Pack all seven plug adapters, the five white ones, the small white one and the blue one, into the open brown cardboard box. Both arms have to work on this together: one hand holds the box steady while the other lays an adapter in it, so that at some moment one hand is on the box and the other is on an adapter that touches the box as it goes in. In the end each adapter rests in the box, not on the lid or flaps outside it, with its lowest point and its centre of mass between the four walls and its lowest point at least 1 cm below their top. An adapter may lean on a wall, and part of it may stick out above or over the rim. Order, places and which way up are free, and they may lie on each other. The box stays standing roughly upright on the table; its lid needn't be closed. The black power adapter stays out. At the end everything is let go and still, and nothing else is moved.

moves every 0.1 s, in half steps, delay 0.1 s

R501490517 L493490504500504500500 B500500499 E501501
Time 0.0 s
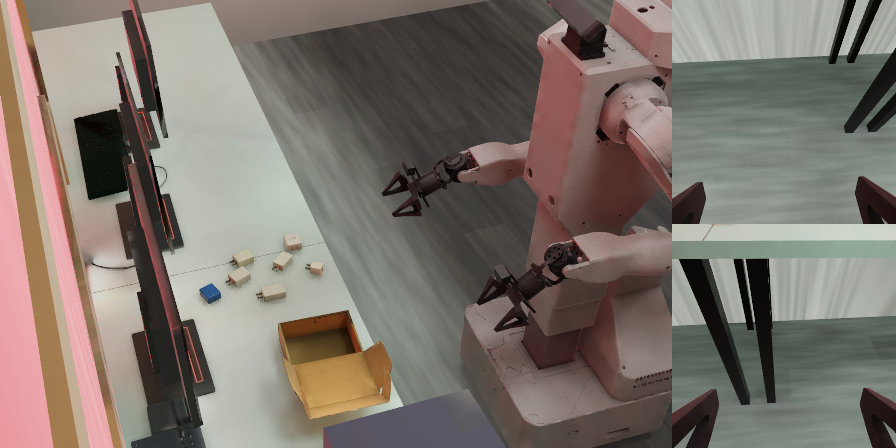C540 R535887728411539475473500596089e689871765 L588880613424560475470502595089e731866662 E500540

R502476536 L484482506501506498500
R506464556502498494464 L481478509501512496460
R508458565503496490464 L477476508501516498460
R506458556504496493478 L484480506499516498460
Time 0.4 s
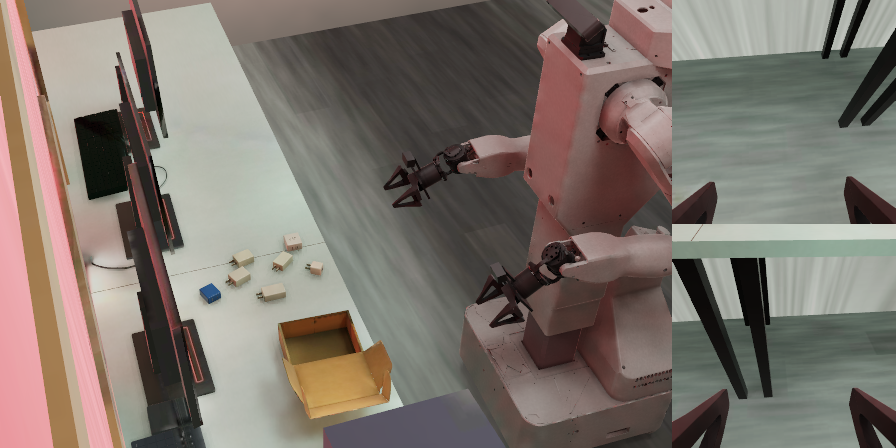C540 R536883735413543475473500596066e690870768 L586879615424562480475501597065e729867658 E500540

R505460554504496493500 L485482502499516496477e490508428
R508462557503494489500 L484480506499518496492
R508456565504494487500e481488570 L480476504497520495500
R505464547504496493500e484490560 L487484500495516494500e504476334
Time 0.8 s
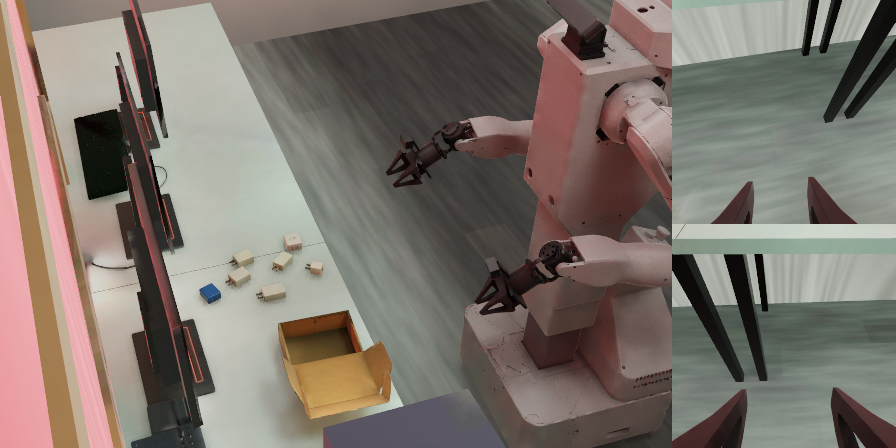C540 R537877747418550474470501595053e688869777 L583876617423563489486499599032e728868644 E500540

R506468542504494493500 L486484506498520493500e495466323
R510468551504494487500 L482480505498524493500e484456311
R509460567506494487500 L479476506496526493500e472450308
R501466546506494493500e482478568 L482480503496522493500e472450335
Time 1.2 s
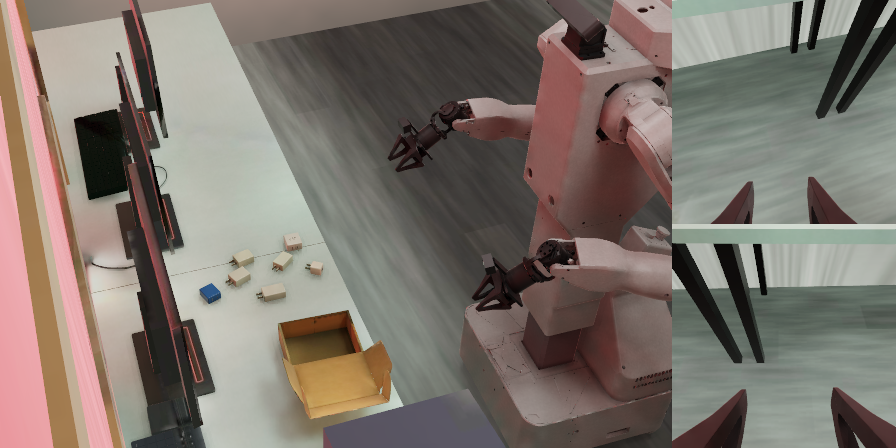C540 R539871758423558473467501595053e685867788 L581874618424565496494499600032e728864622 E500540

R506472543505494491500e484472573 L480478504496524493500e464448343
R510472551504494487500 L478476504496526493500e457446351
R507462573508496488500 L476474503495528494500e450444360
R505472547509494492500 L481480501495522496500e459448385
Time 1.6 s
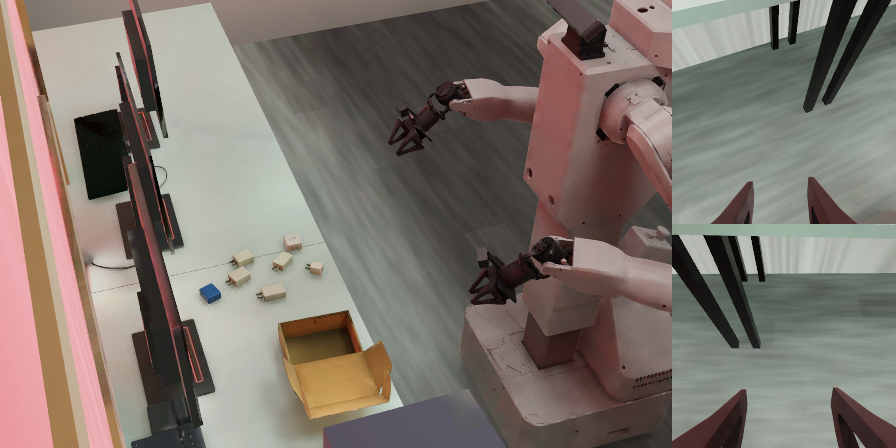C540 R540866768428563472465502594053e682860803 L579870621426567506507498600032e723858600 E500540

R511474547507492490500e488412617 L482482499495520494500e458448396
R511472560508492488500 L480482502495520494500
R511468574510492486500e489388614 L477478499495520496500
R508480550507494490500e491416579 L484486497495514496500e464450426
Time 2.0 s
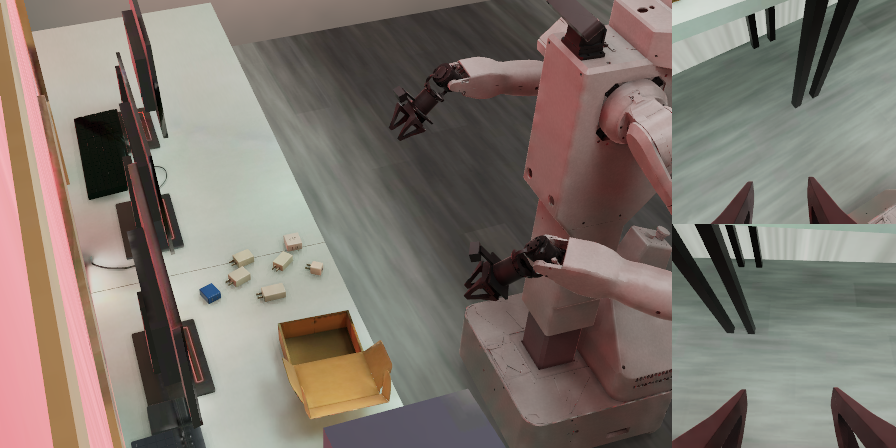C540 R541860779433569472462501592053e679845824 L575867622430569516521499598032e715849582 E500540

R511486545506494487500 L485490500497514497500e461438421
R513480554504494487500 L484486499495518496500
R509472574508494486500 L479480494493518496500
R509488547507494490500 L481480494494512498500e457444441
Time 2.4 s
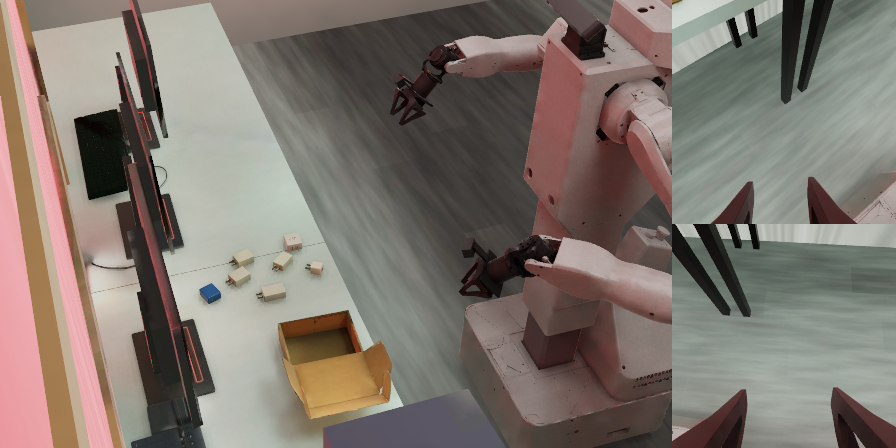C540 R543855791440575473460500591053e678830837 L573865624434571523533499595032e708839570 E500540

R511490539505494489500 L485488502497512497500e462418440
R510486543503496490500 L487488496495512496500
R507476554504500493500 L481478486492510498500
R506470548502500494500 L478466489495508503500e469422470
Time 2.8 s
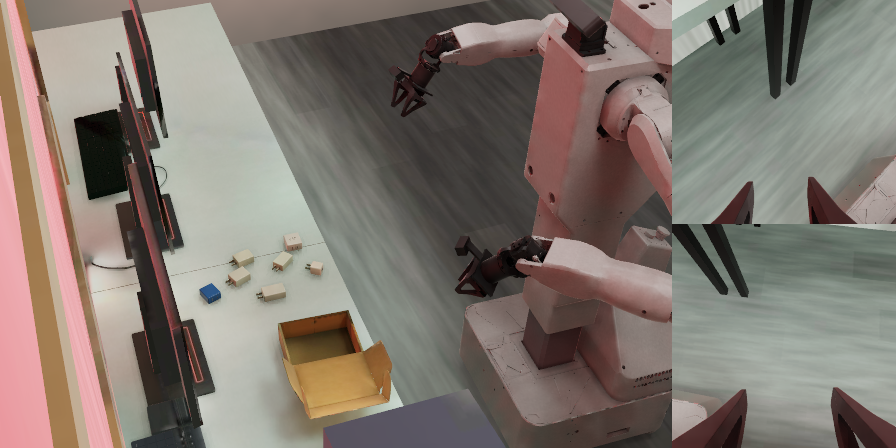C540 R544854799446580473455500589053e678819842 L571865625439574529541498591032e701829562 E500540

R507480531 L488480498498508499500e472430467
R505482525501500496500 L493480496497506497500
R504484520 L481474486495502503500
R502486520 L485486495e477476485
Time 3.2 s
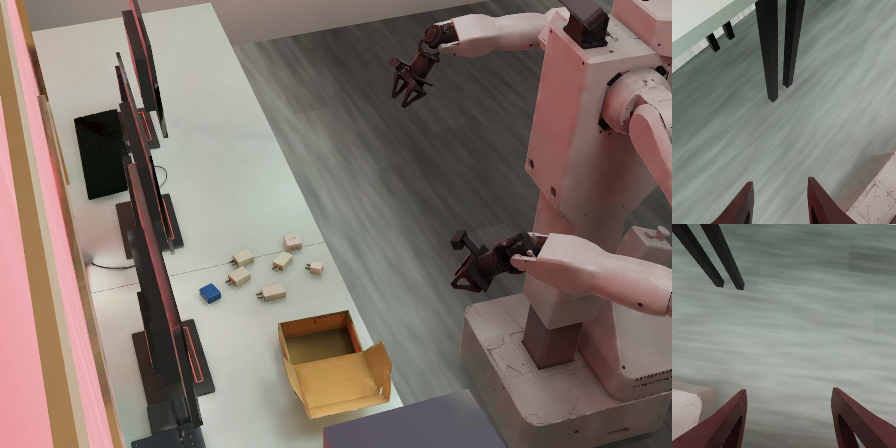C540 R545852805448582474454499589053e679815841 L568861625440573532546499589032e697820557 E500540

R503490518 L493494502499502498500e477472480
R504490516 L492488498
R504490516 L479476485493500504500
R503488518 L487488494496502501500
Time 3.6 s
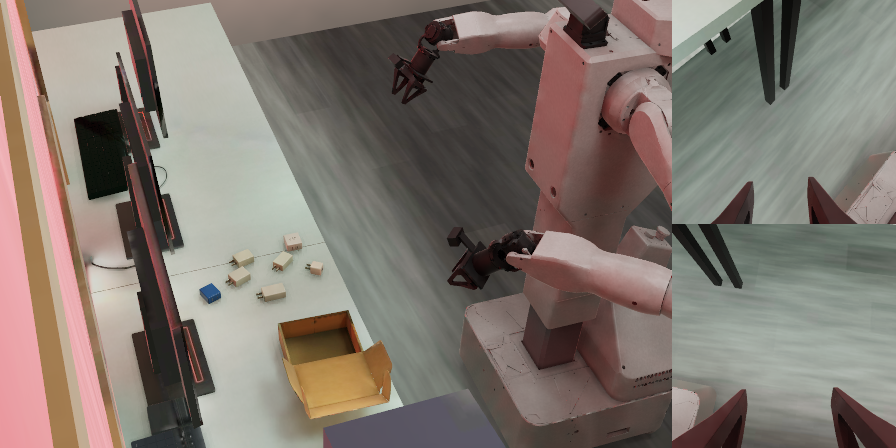C540 R545851809448582474454499589053e680815841 L566860627441574533547498588032e693818556 E500540

R503490511 L495496496e484472485
R503492505 L497496497e488470484
R502494501 L495488490
R502494501 L490484484494498505500
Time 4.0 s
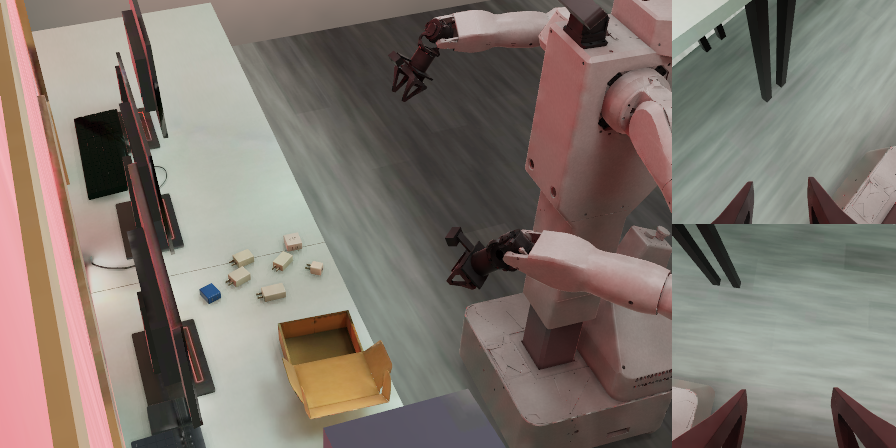C540 R545850810448582474455499589053e680815841 L566861628443575534549497587032e691816554 E500540

R502494501 L498494493
R502494501 L497496495
R502494501 L499496496
R500494500 L501496498
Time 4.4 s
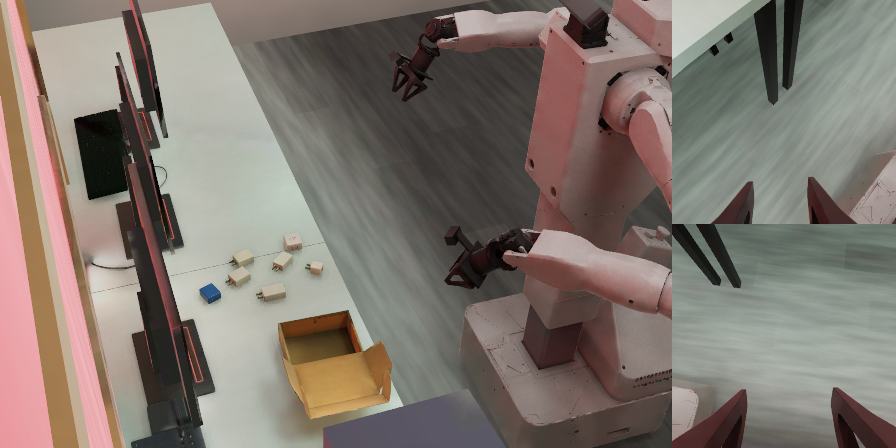C540 R546850811448582474455500589053e680815840 L565860627442574533548499588032e691815554 E500540

R500496500
R500496500
hold
R500496500
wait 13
Re500492500
Re501488498
Re502484499
R500494500e502480499 L499494502
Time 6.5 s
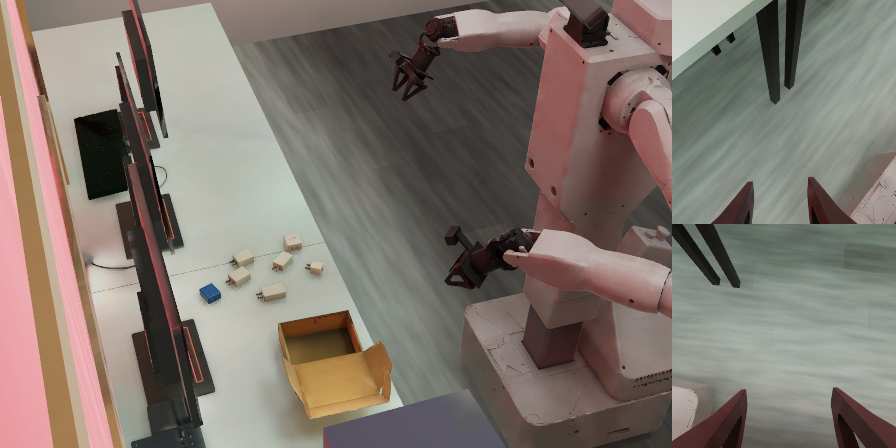C540 R546850811449582475455499589053e681815840 L565860626441574532548500588032e691814554 E500540

Re502480499
Re502480499
Re502478499
Re502480499
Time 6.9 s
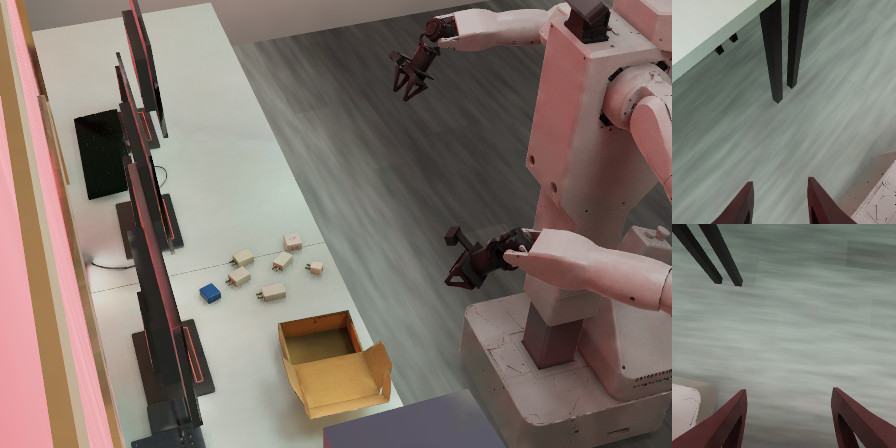C540 R546850810449582474455500589053e681812840 L565859625441575531548501588032e691812554 E500540

Re503478497
Re502476499
Re502478499
Re502478499
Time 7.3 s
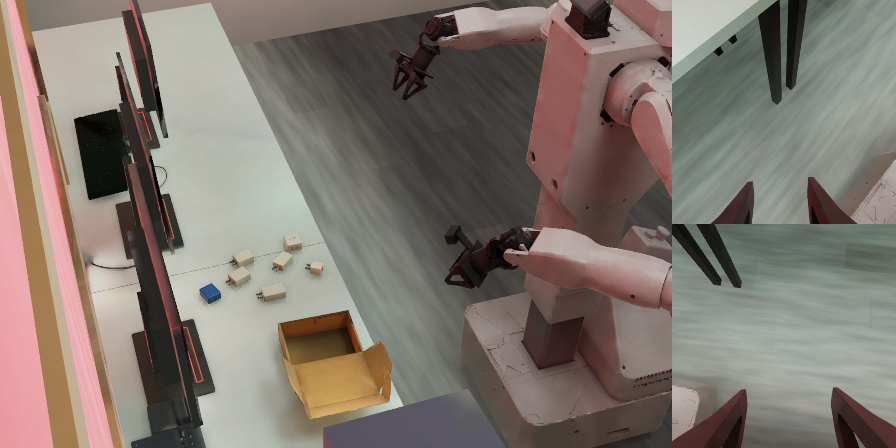C540 R546849811449582474455500589053e681810840 L565859626441574532548501588032e691810554 E500540

Re502478499
Re502476499
Re502476499
Re501476498
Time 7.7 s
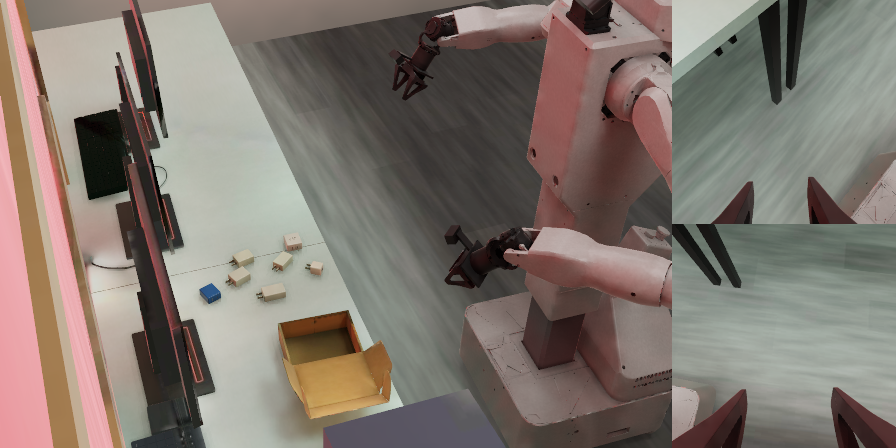C540 R546849811449582474455500589053e681807840 L565859626441574532548501588032e691808555 E500540

Re501476498
Re501474498
Re500474500
Re500474500
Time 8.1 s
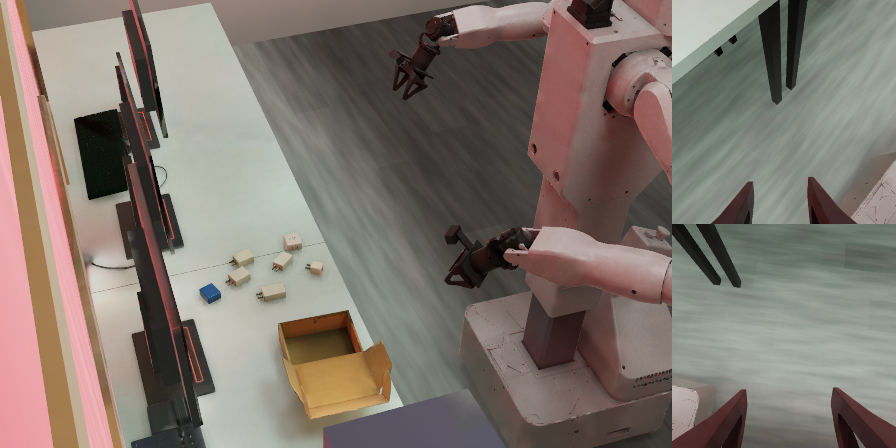C540 R546849811449582474455500589053e681804839 L565859626441574532548501588032e691806556 E500540

Re500474500
Re500474500
Re500474500
Re500474500
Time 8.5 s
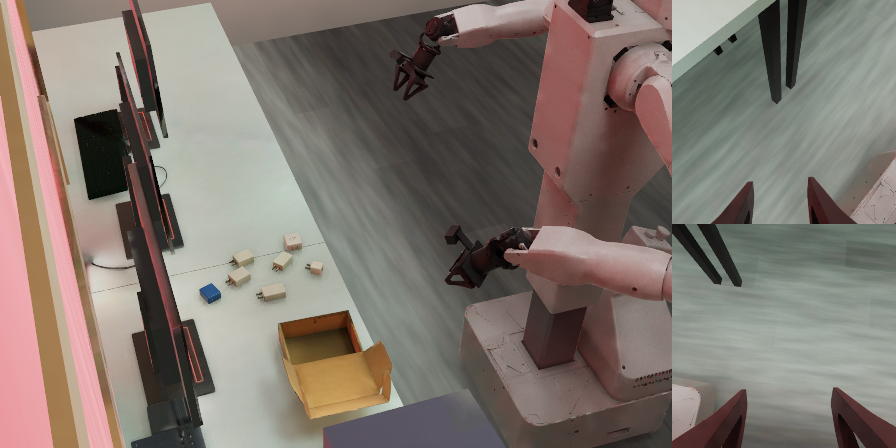C540 R546849811449582474455500589053e682801839 L565859626441574532548501588032e691804556 E500540

Re500472500
Re500472500
Re498470499
Re498470501
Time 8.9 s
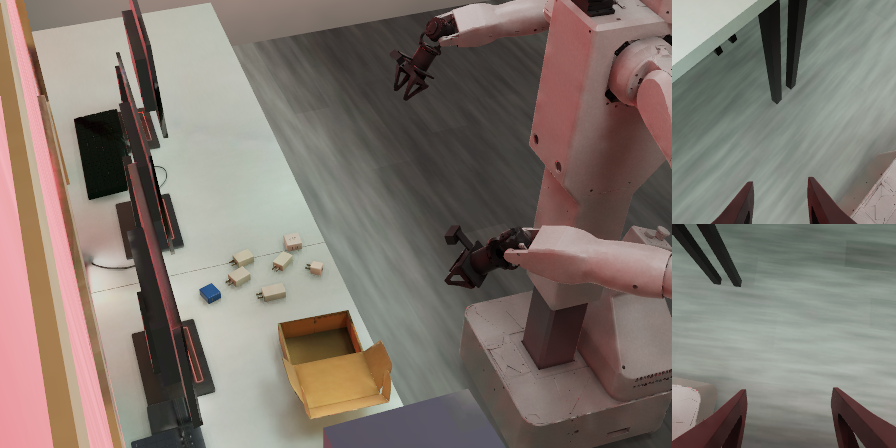C540 R547849811449582474456500590053e682797839 L565859626441574532548501588032e691802557 E500540

Re498468501
Re495468503
Re495468503
Re497468503
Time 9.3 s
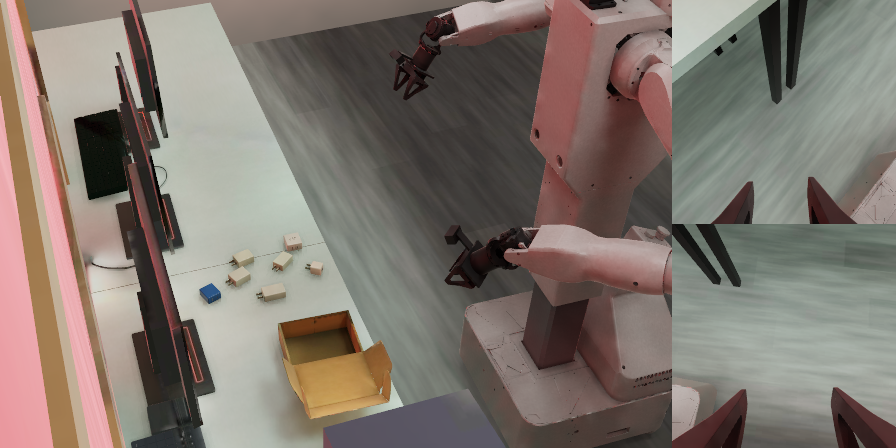C540 R546849811449582475455500590053e681793839 L565859626441574532548501588032e692799558 E500540

Re496466501
Re495466503
Re495466503
Re495468503
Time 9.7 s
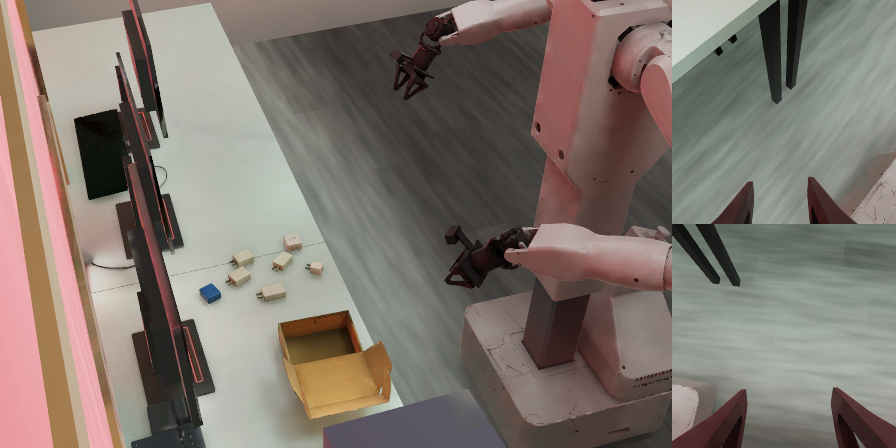C540 R546849811449582475455499589053e681788840 L565859626441574532548501588032e692796559 E500540

Re495468503
R500504500e493464504 L500504500
Re492460506
R498496499e492462506
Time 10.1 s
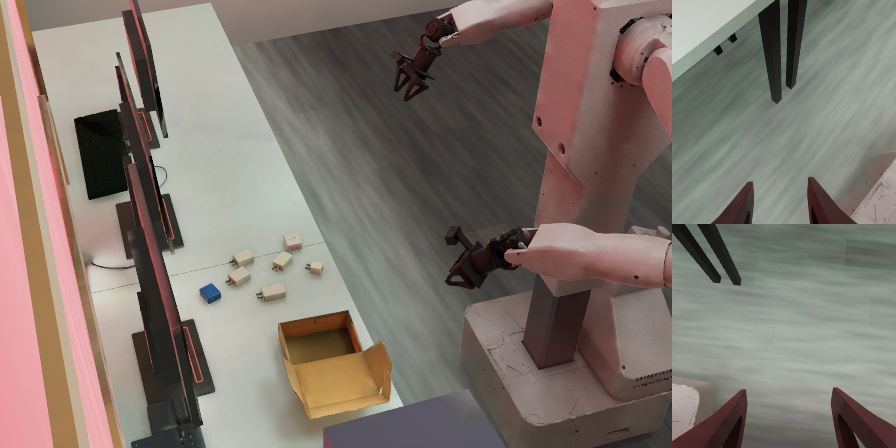C540 R547850811449582475455500589053e680784840 L565859626441574532548500588032e691793560 E500540

Re490462505
R502504499e490462505
R502504499e490460505
Re488460507
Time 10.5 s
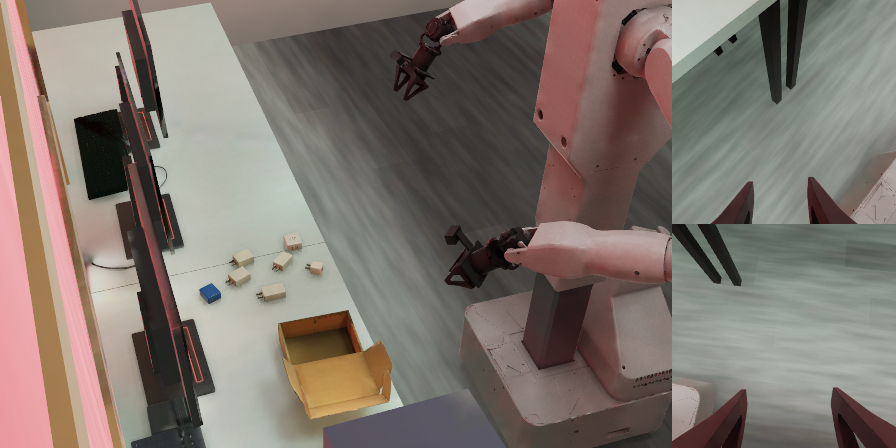C540 R547849811449582475455500589053e678778841 L565859626441574532548501588032e691790562 E500540

Re487458509
Re487458509
Re485456508
Re485456508
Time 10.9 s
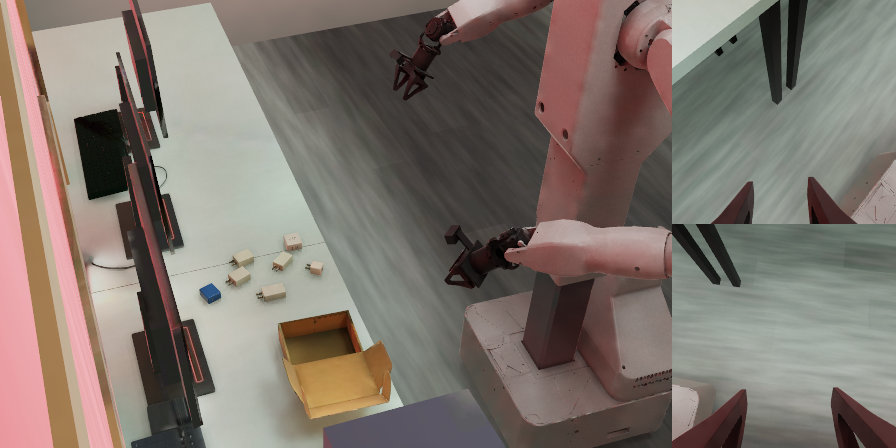C540 R546849811449582475455500589053e676771842 L565859626441574532548501588032e691787563 E500540

Re483454509
Re482452511
Re479452513
Re478452512
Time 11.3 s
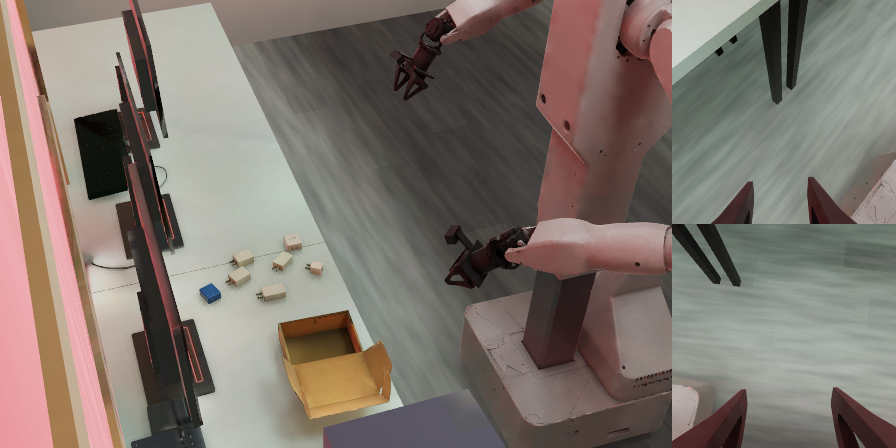C540 R546849811449582475455500589053e674765843 L565859625441574532548501588032e691783565 E500540

Re478450512
Re475448513
Re473446515
Re468446515
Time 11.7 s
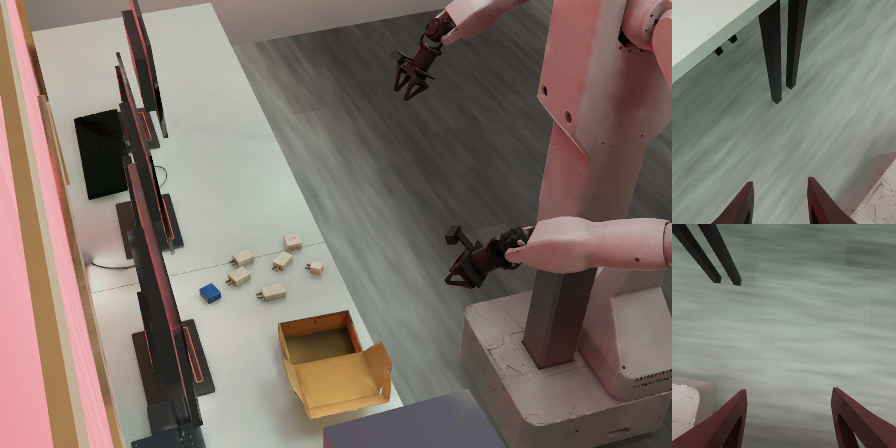C540 R547850811449582475455500589053e670757845 L565859626441574532548501588032e690780567 E500540

Re466444515
Re471452514
hold
hold
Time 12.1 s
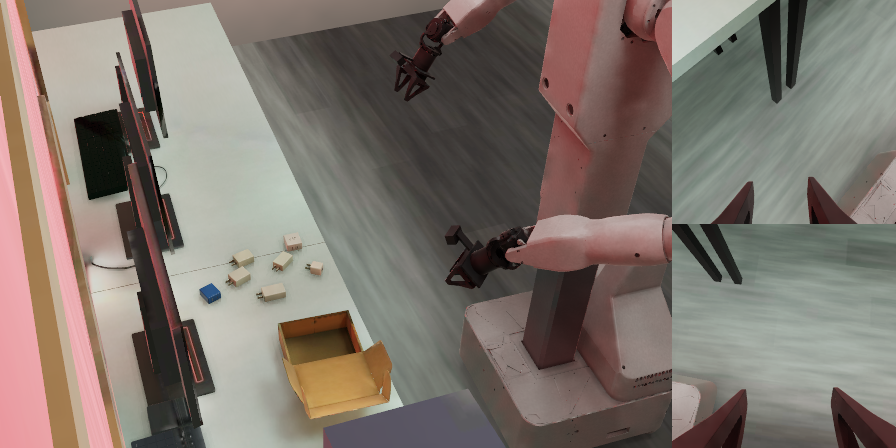C540 R547849811450582474455500589053e666750847 L565859625441574531548500588032e690777568 E500540

R502506501 L500506500
R501504502 L502506501
R502504501
hold
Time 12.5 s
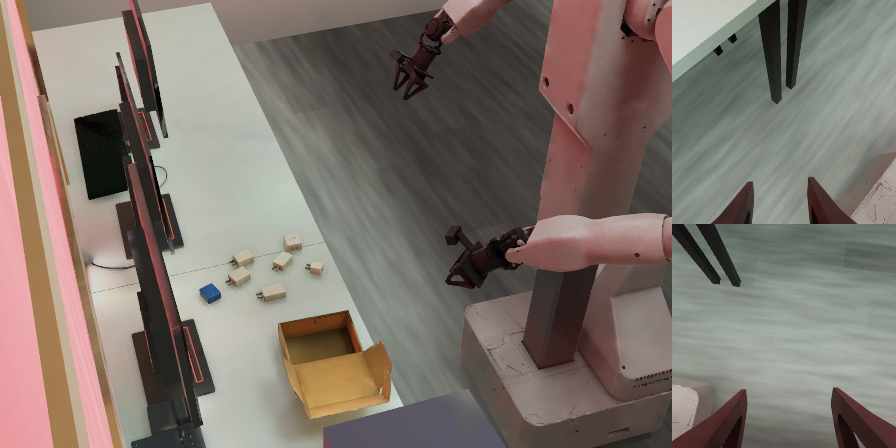C540 R546849811449582475455499589053e665749847 L565859626441574532548501588032e689777568 E500540

hold
hold
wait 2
R497500497 L494496519501502498500
R493500494 L488492538
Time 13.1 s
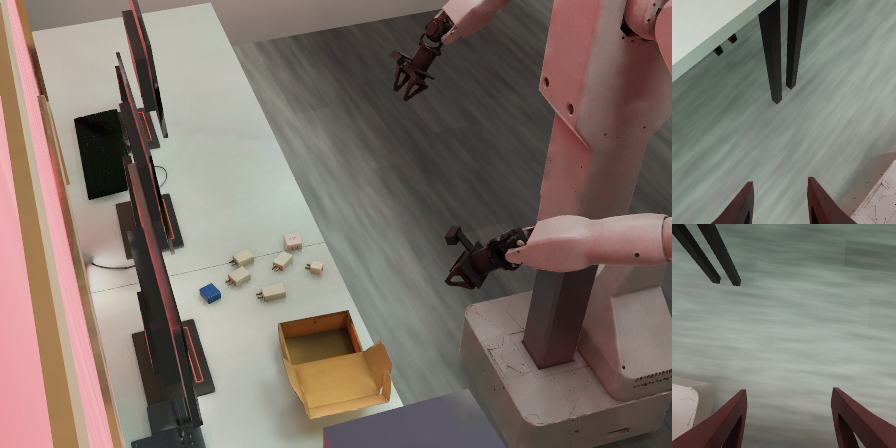C540 R547850811449582475455499589053e665750847 L565859626441574532548501588032e689777569 E500540

R488502490e513540477 L483490562501512496500
R483498488500498500500e516554469 L475484570499522498500
R483496488 L474482553499518498500
R486502490499500498500 L469478549496520499500
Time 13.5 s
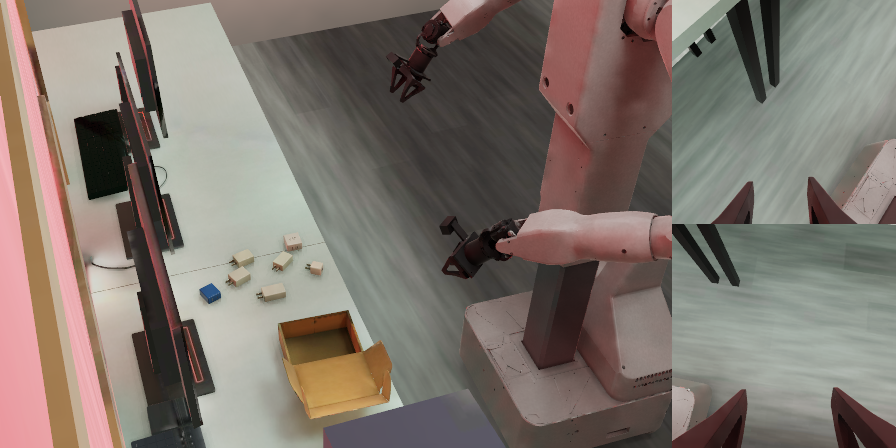C540 R543850809449582475454499589053e665755845 L564860637447576537556499583032e684781571 E500540

R489508488502498494500e496534480 L474482559495528494500
R484502489e501540475 L479486550495524494500
R471494485502500501500 L465478548496522499500e447512515
R479504481502498494500 L471482556494528498500e438510517
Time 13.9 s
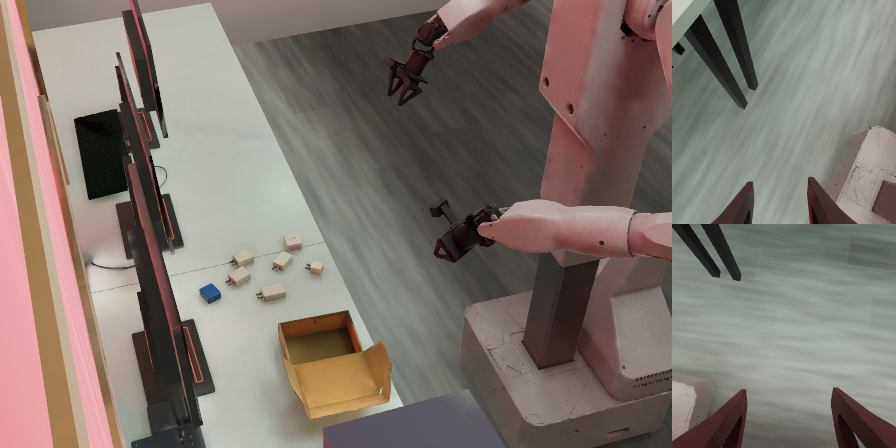C540 R542852808452584475453499588053e664761842 L560857649457579544570498571032e674783573 E500540

R486506485502496494500 L481492549495522496500
R473500486503496497500e476522489 L475484555497522497500
R469500484504496495500e469526486 L470482558495528496500
R470500483503498497500 L475484549495524496500
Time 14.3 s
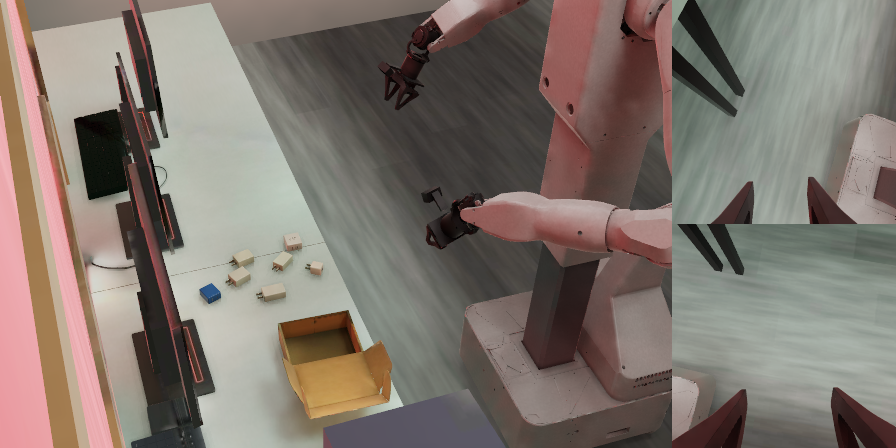C540 R539854805456587476451499587053e660764841 L558857659468581549582497557032e664784576 E500540

R475506478502496494500 L462478549494522500500
R475512480505494491500 L468484557492528500500
R477508485504496493500 L481492551494524498500
R461494484503496497500 L467482555496522501500
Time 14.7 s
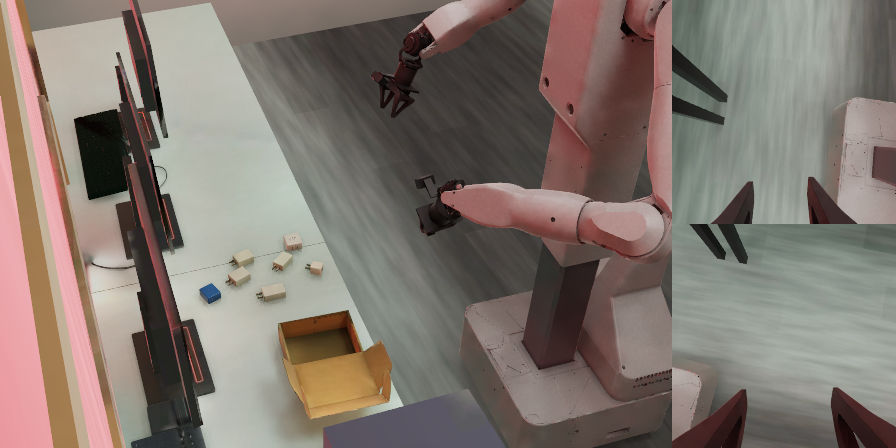C540 R537859801462590477449500586053e654767839 L555857670480584550591497541032e650784580 E500540

R463502483506496495500 L468484559494528498500
R474506484504494495500e450490506 L477488549494524498500
R472502483503496497500e450486508 L464480558495522503500
R468504488506496495500 L470482566493528502500
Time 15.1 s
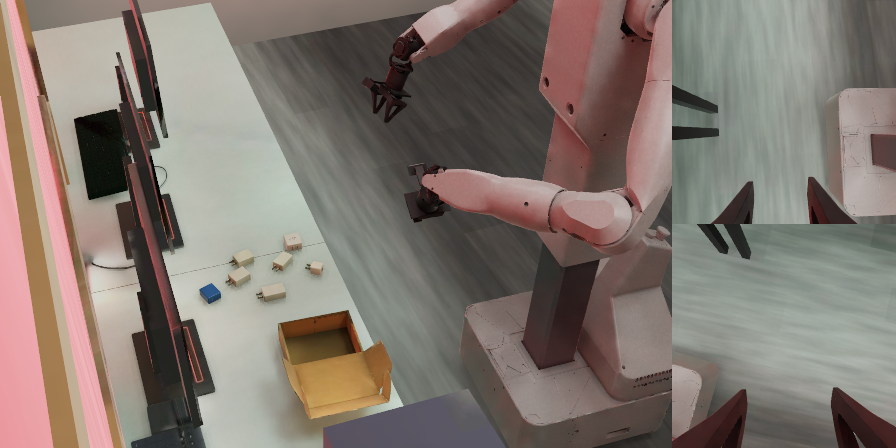C540 R532860797466591477446501584053e645768839 L551856681490586549597497525032e637783586 E500540

R470502489505496497500 L479494550494524500500
R467496486502496499500 L471484560496524501500
R477504485504496495500 L472488565494530500500
R486508490504498495500e462490501 L475494547493524502500
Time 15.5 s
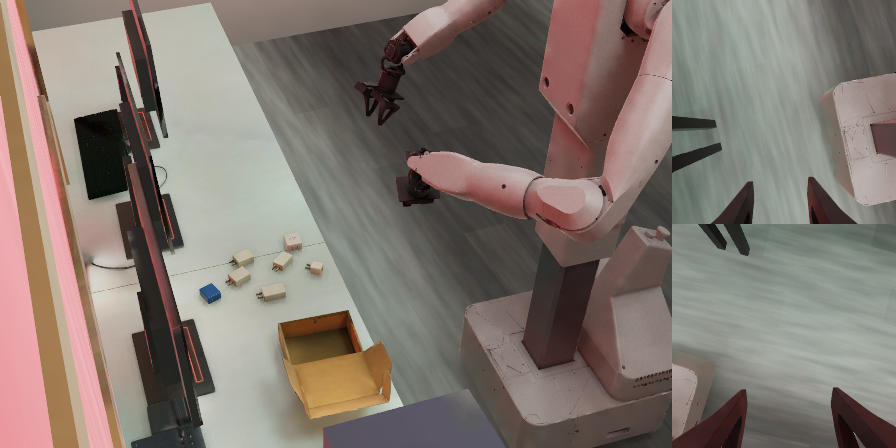C540 R527862795469593480444500583053e638768839 L549856692500589546600496507032e624781593 E500540

R480498490e465484504 L471488556497518503500
R478494497502498501500 L478490554498516501500
R479496500 L482502545494516500500
R485496493 L485496542498514501500
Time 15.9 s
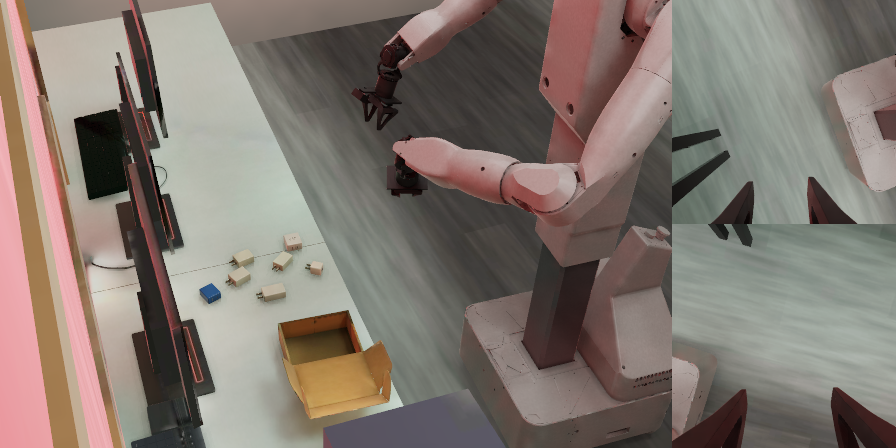C540 R525864793472594480443500582053e633767839 L544856701506590542600497493032e614779601 E500540

R495500494 L489494530499508502500e483500528
R497500495e482484505 L489494522
R495500496e479480508 L490498518500502500500
R492494500 L493502515
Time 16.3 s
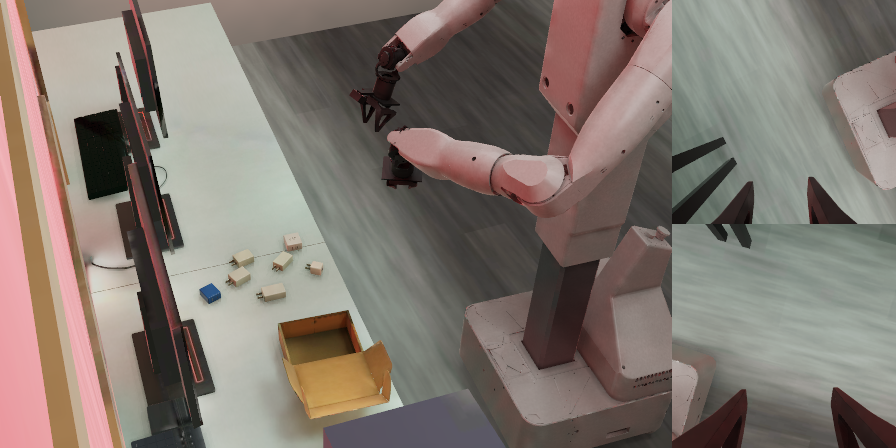C540 R526866792473594480443501582053e631767839 L542855708507591542599498487032e610779607 E500540

R482488503 L494502513
R488492498 L495500517
R493498496 L497498518
R495498496e482486503 L495498515500502500500
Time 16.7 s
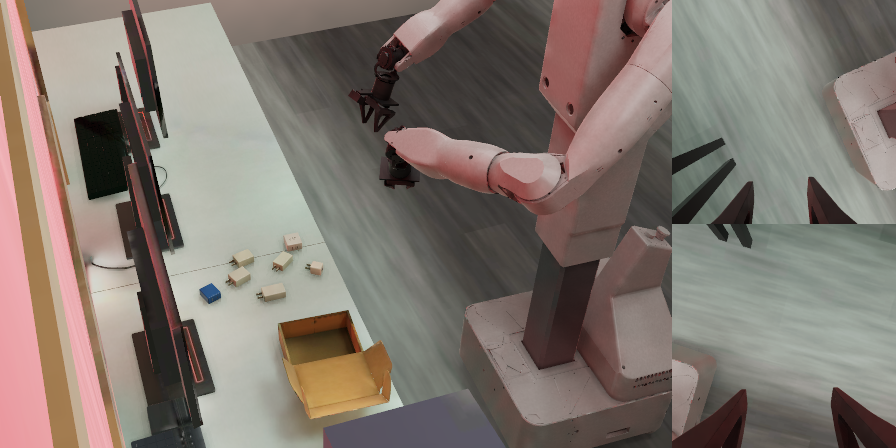C540 R524865792472594480443500582053e629765840 L541856709508591541599497487032e609779610 E500540

R497498497e484484506 L497498510
R498494501 L497498503
R490490505
R492492500
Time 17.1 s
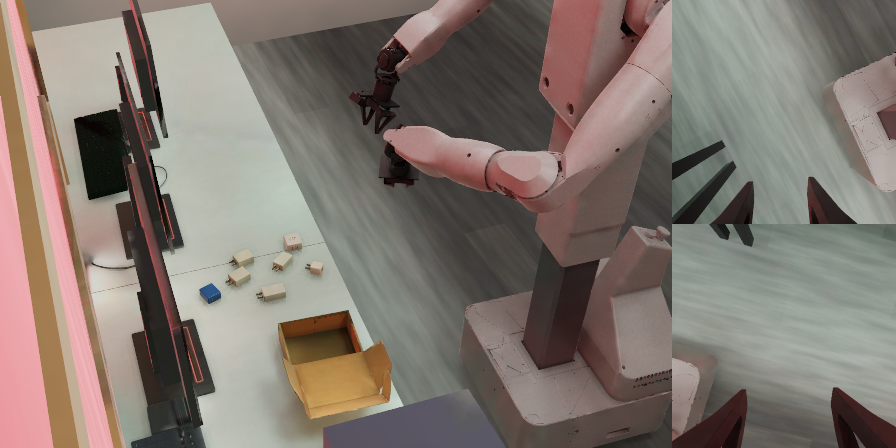C540 R525866791473594480443501582053e627764840 L541857711509591541599497486032e608780612 E500540

R496494499
R496494499
hold
hold
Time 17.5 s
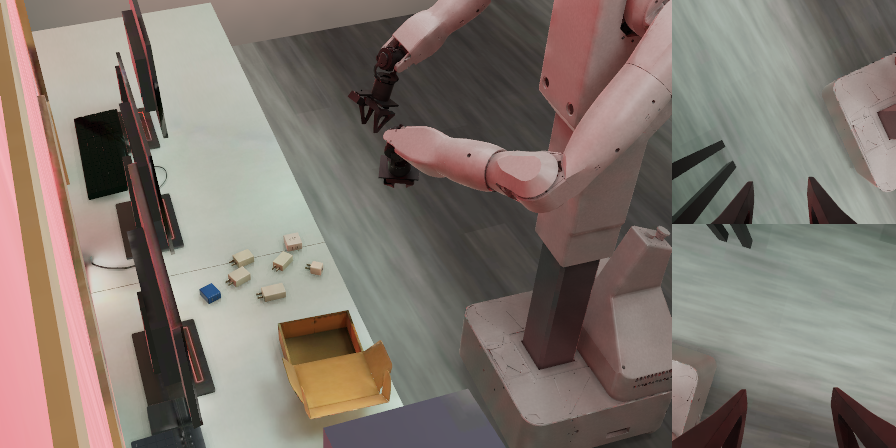C540 R524866791472594480443500582053e627764840 L541857711509591541599497486032e608780611 E500540

hold
B504503503
B508506507
B512509510
B515511511
B516512512
B516512512
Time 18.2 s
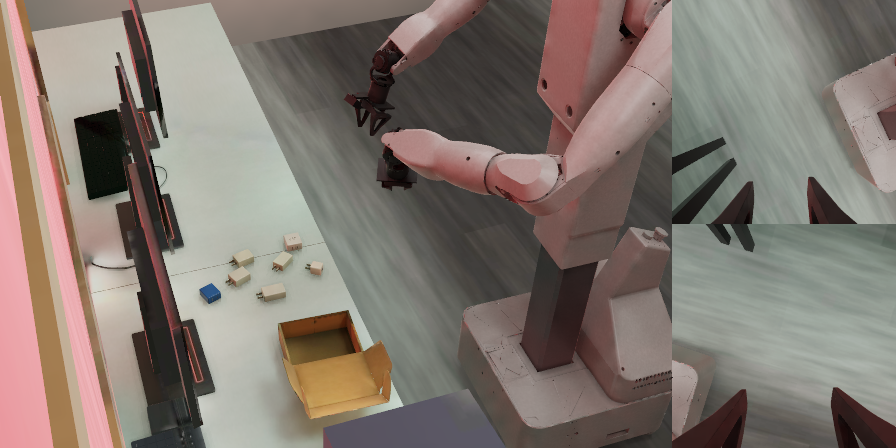C540 R520866787473594480442500581053e623764837 L539857707508591541599497488032e607780609 E500540

B516512512
B516512512
B516512513
B516512513
